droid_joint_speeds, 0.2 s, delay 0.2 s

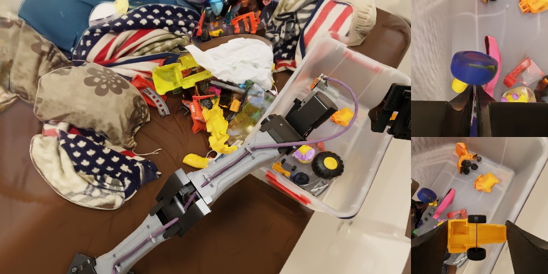R joints -12 110 112 -39 -17 -12, 521 -296 263, 81 13 -57, 16 -99 0, 67. L joints -38 152 146 -35 -14 -9, 545 -148 86, 73 -26 -64, -36 -93 -3, 3. Camera 145 2 770, 38 12 -92, 29 -96 -1

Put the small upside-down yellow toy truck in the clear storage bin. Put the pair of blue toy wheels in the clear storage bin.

[0.03, 0.30, 0.42, -0.11, 0.18, 0.11, 0.69, 0.00, -0.01, -0.19, 0.14, -0.01, -0.02, 1.00]
